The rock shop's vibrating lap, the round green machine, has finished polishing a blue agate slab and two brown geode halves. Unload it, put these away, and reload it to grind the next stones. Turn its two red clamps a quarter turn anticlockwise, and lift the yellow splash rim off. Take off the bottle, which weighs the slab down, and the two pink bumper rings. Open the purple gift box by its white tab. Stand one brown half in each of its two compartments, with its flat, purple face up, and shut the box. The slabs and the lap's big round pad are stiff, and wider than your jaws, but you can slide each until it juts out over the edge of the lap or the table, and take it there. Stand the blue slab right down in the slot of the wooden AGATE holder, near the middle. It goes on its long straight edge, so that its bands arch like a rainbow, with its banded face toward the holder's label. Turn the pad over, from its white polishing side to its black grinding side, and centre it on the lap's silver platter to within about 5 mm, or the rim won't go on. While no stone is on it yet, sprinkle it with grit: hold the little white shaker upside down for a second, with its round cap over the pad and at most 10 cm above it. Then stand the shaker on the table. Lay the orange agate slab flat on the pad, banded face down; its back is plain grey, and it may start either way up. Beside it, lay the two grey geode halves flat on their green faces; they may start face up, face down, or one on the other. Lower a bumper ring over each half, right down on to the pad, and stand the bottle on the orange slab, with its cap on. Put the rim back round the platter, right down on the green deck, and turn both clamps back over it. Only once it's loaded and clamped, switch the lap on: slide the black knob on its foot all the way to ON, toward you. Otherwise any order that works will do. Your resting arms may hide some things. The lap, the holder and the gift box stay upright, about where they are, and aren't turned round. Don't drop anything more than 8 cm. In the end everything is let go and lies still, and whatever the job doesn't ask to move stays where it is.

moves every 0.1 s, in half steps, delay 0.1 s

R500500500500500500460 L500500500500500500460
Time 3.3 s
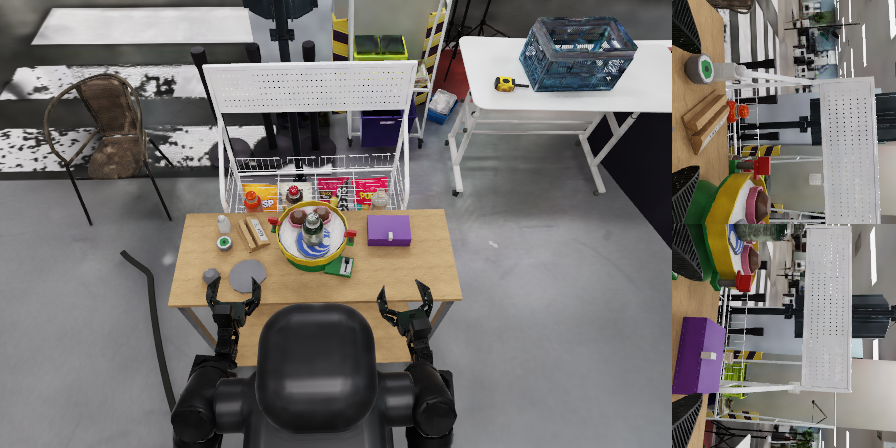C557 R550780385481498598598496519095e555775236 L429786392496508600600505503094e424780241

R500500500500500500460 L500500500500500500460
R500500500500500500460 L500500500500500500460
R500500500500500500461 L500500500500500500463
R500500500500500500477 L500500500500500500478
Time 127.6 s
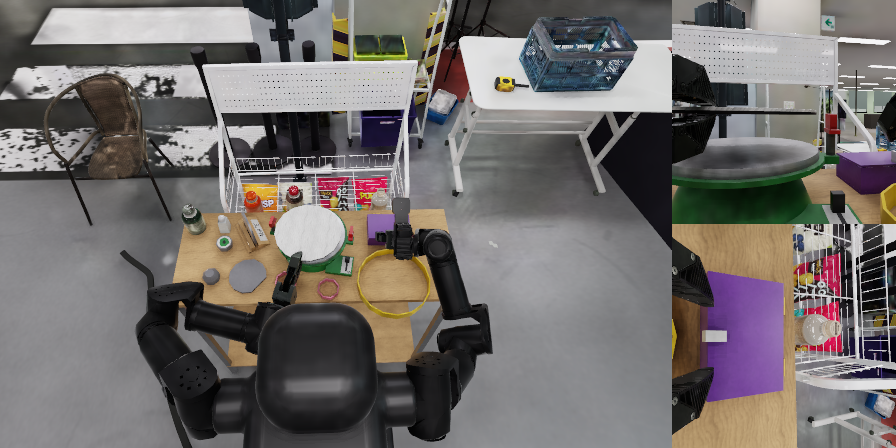C557 R551797431500579562600500501058e586768331 L478780405525501597499600499006e396748340

L514420535
L509436525
L505468510489502455495e465490478
L502484504479502413495e437526438
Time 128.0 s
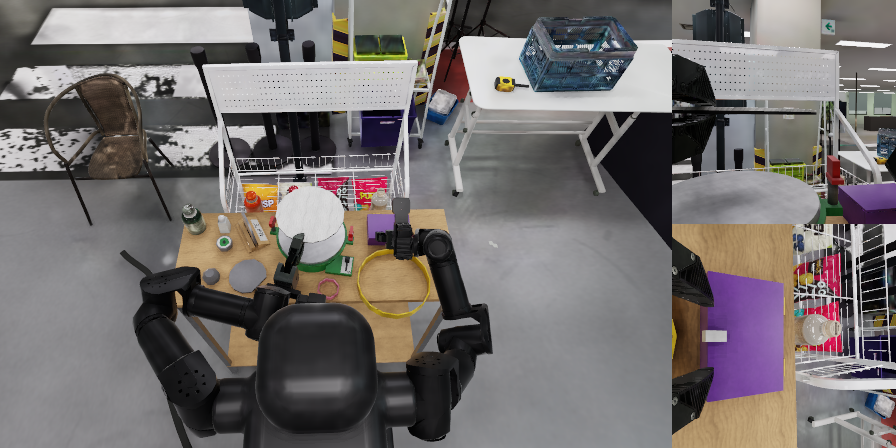C557 R551797431500579562600500501058e586768331 L480766412526501597507600498006e395741342

L492496502474498400495
L494500500474498400495
L494498502474498400495
L492504504474498400495
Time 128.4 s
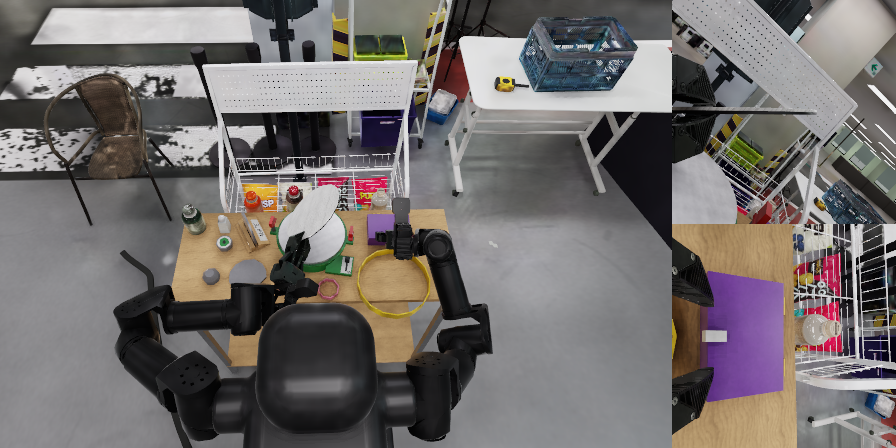C557 R551797431500579562600500501058e586768331 L481764411527500596571568480006e385748328

L492502504474498400495e495562440
L492506504472498400495e507568442
L492506502472498398495
L496504502474498398495
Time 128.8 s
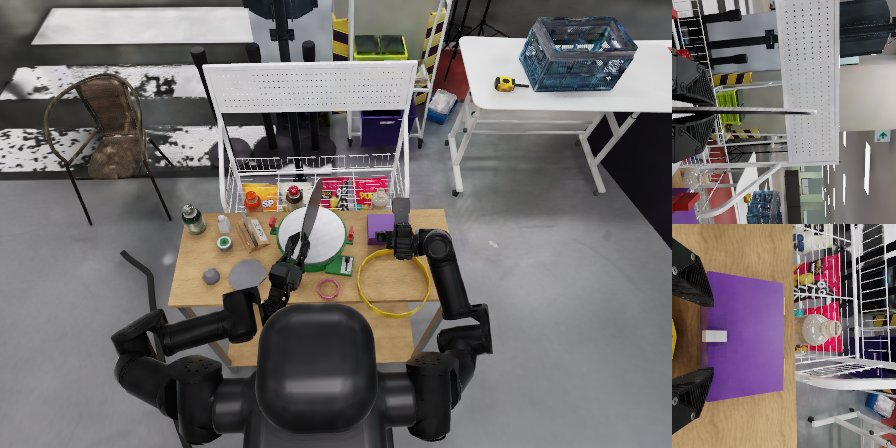C557 R551797431500579562600500501058e586768331 L480764412526500596596496474006e384760317

L496504502472498400495
L496504500472498400495
L496502500474498400495e551568453
L498502500474498400495e557566449
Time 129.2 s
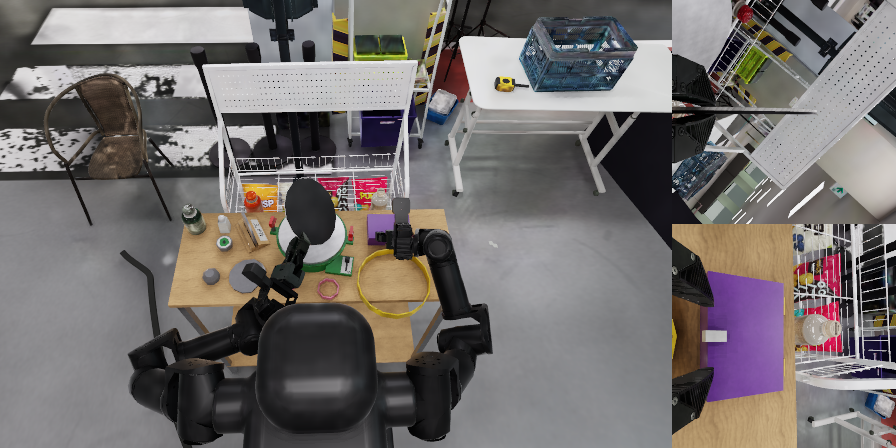C557 R551797431500579562600500501058e586768331 L480764412526500597566427482006e391772309

L496500500474498398495
L498494498476498398495
L495514486487498443495
L491532473499500486495
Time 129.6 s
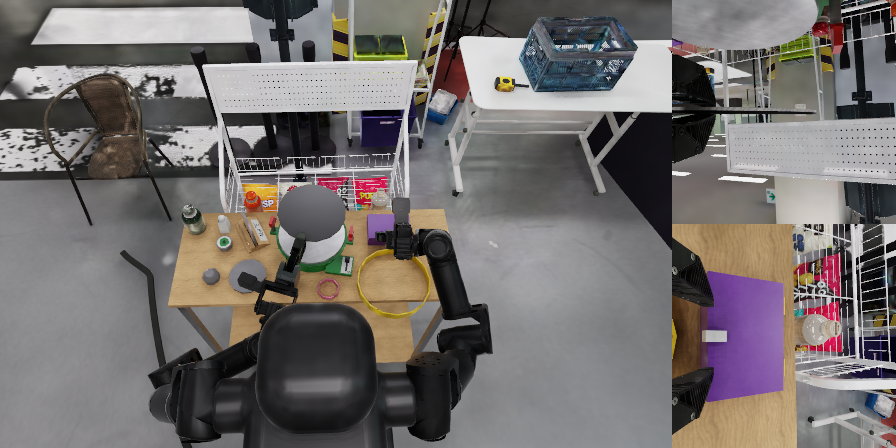C557 R551797431500579562600500501058e586768331 L480766412526500597503400499006e401783300

L490556469
L490562467e497506446
L492558471e501506452
L491556473
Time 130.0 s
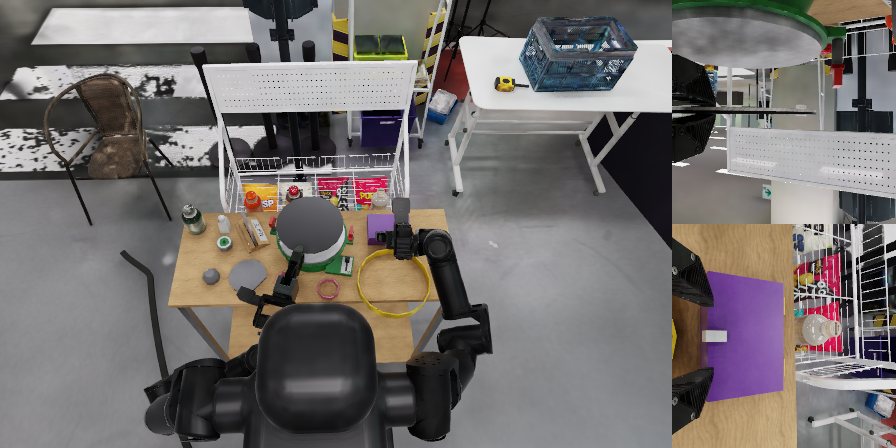C557 R551797431500579562600500501058e586768331 L478776406526499597500400499006e400784291

L493550474
L495550476
L497530484
L497526490
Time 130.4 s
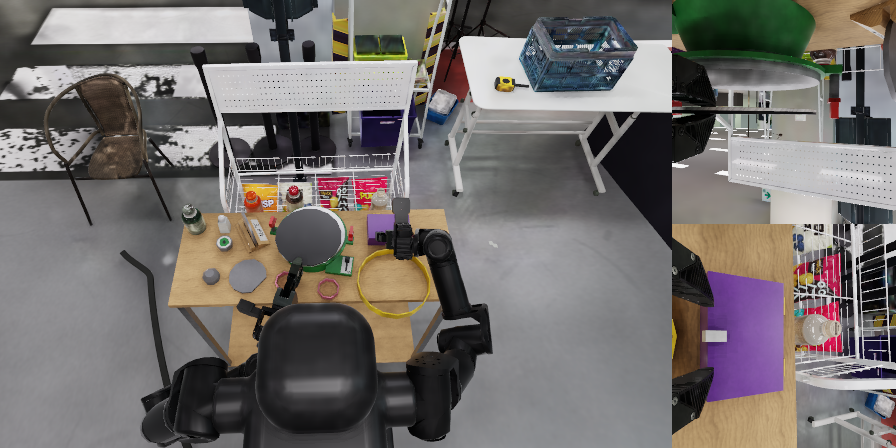C557 R551797431500579562600500501058e586768331 L477786401526500597500400500006e399784285

L498526494
L498526494
L500518496
L502510496
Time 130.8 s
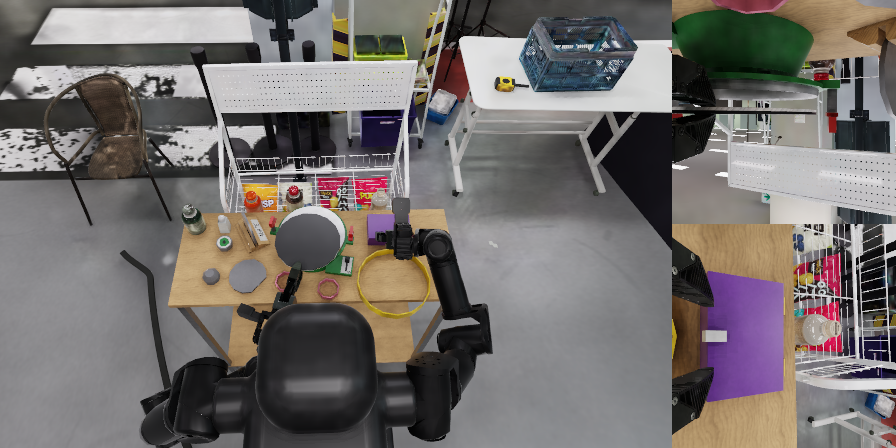C557 R551797431500579562600500501058e586768331 L476790400526500597500400500006e399784284

L502510498
L502512498
L502514498
L502514498
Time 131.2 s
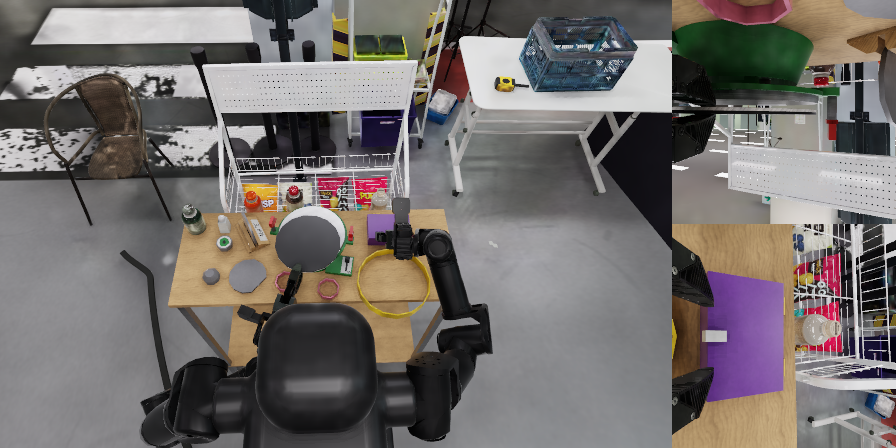C557 R551797431500579562600500501058e586768331 L476793400526500597500400500006e400784283

L502510498
L502504500
hold
Le506504492
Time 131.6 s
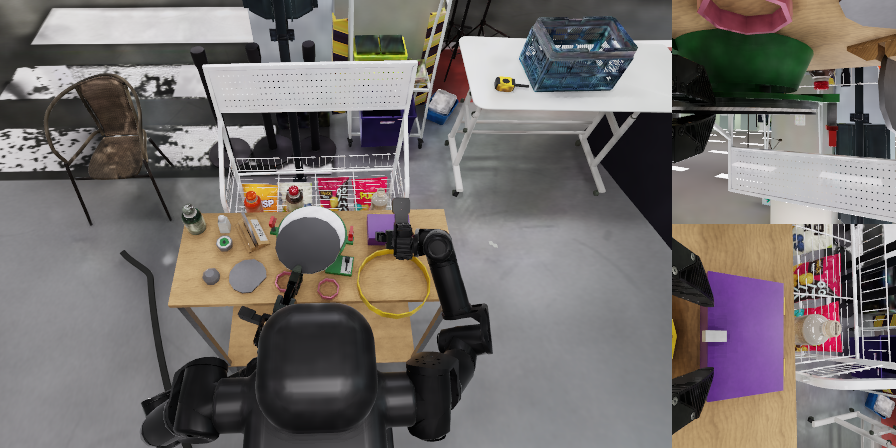C557 R551797431500579562600500501058e586768331 L476795400526500597500400500006e400784283

Le506504492
hold
hold
hold
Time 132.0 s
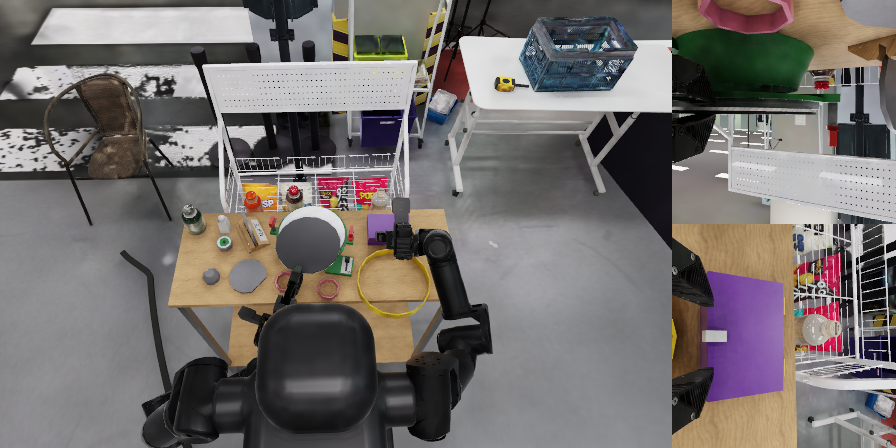C557 R551797431500579562600500501058e586768331 L476795400526500597500400500006e400784282

L500500498500500500521
L500500498500500500521
L495500478498500500517
L490500461498500500507
L488506459
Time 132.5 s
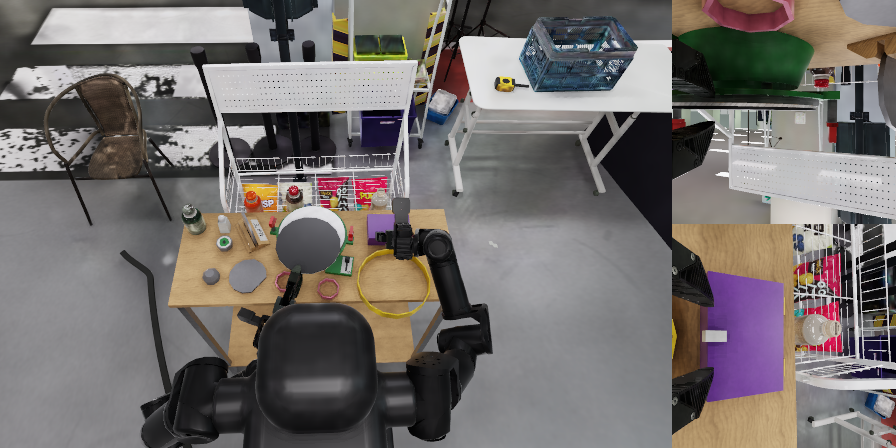C557 R551797431500579562600500501058e586768331 L475794397526500597500400500024e400784281

L495504476
L495504480490500503500
L493504478484500507500
L495500478484502505500
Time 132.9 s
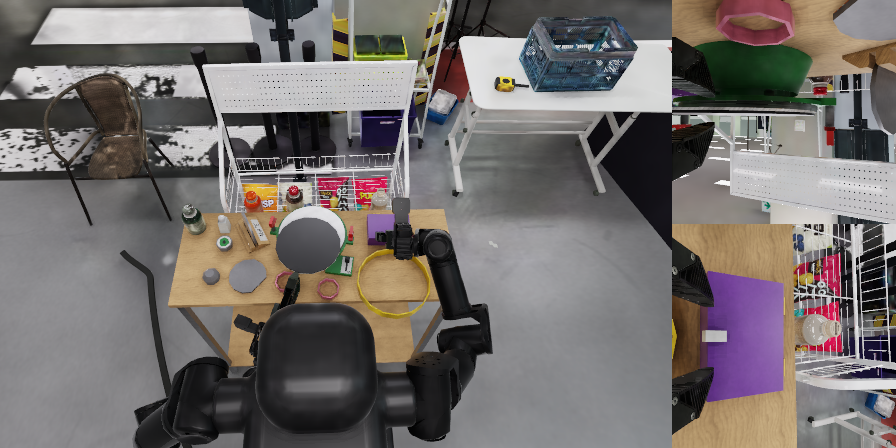C557 R551797431500579562600500501058e586768331 L474795392526505597502400505026e397782277

L497500484488502503500
L496500492480502507500
L496504494467502512500
L496490500467502512500
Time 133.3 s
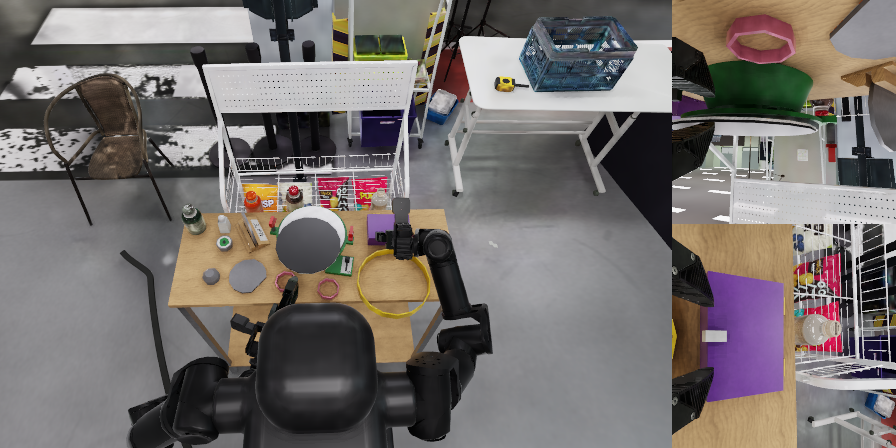C557 R551797431500579562600500501058e586768331 L473796389526522594508402521026e394780278

L498490500465504510500
L498490500465504512500
L498488502467504512500e514510539
L500488502467504510500e521512545
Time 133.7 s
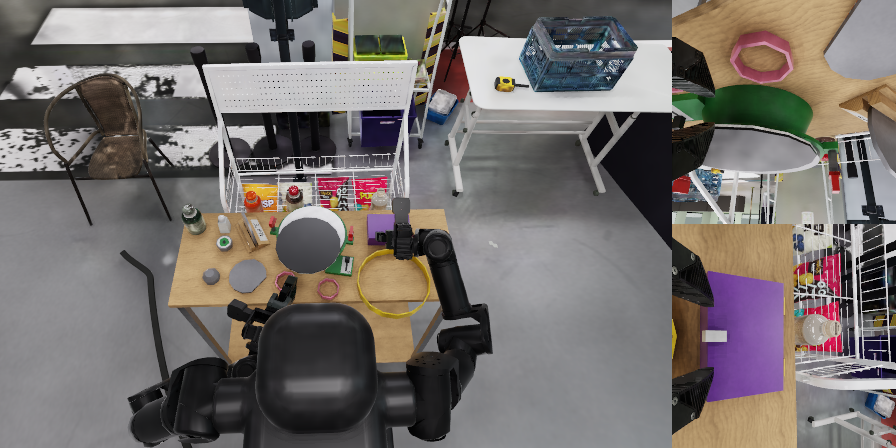C557 R551797431500579562600500501058e586768331 L473797388525549583518413546026e394780287

L496490502467502512500
L498490502469502512500
L500492502467504512500
L496496504465504512500
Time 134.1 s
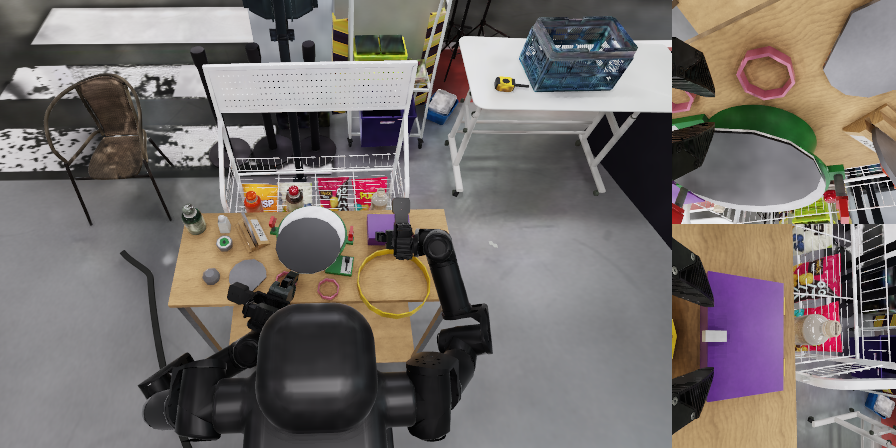C557 R551797431500579562600500501058e586768331 L473796387521572566526430567026e397779300

L494492506467502512500
L488492507469502518500e453300696
L484498501463502520500e486332641
L476492507463500522500e505368596
